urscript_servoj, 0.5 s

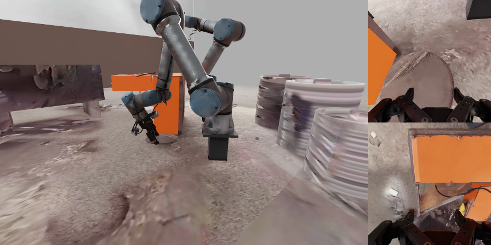R joints 44 -127 111 -94 -70 -42, 371 -384 562, 47 1 -88, 0 100 1, 88. L joints 63 -57 131 -147 -113 -30, 336 183 28, -41 -23 -88, -16 97 -18, 88. Camera 128 1172 453, 5 -95 -30, -100 -5 0
servoj([0.7670, -2.2087, 1.9290, -1.6342, -1.2210, -0.7334]) # right
rq_move(0) # right
servoj([1.1040, -0.9885, 2.2929, -2.5714, -1.9750, -0.5167]) # left
rq_move(0) # left

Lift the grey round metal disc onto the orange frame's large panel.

servoj([1.1473, -0.9836, 2.2781, -2.5350, -2.0498, -0.4031]) # left
